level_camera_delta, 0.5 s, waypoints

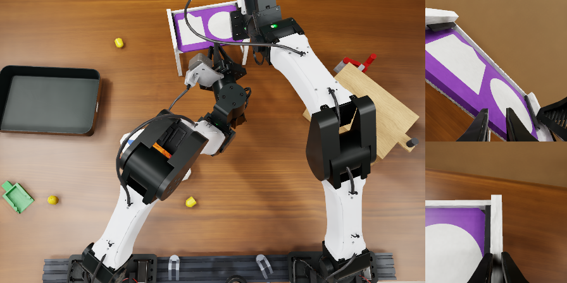R 78 757 566, -15 69 71, 98 1 19, 10. L 6 768 481, -22 -2 97, 68 -72 14, 16. Camera 903, 0 95 30, 100 0 0

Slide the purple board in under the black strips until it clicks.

R498502499498497500490 L504510462498500502499
